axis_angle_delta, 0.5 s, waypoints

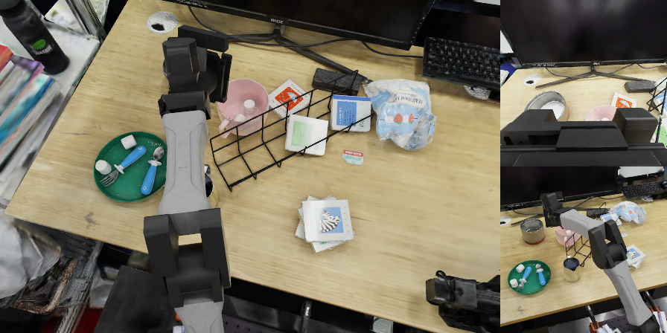R 610 193 125, 87 -4 -50, -5 -100 1, 36. Camera 151 -7 753, 40 11 -91, 26 -97 0

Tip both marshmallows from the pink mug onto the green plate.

position: 1.7 0.0 -4.7; rotation: 0.10 0.93 0.35 2.7; gripper: 3.6
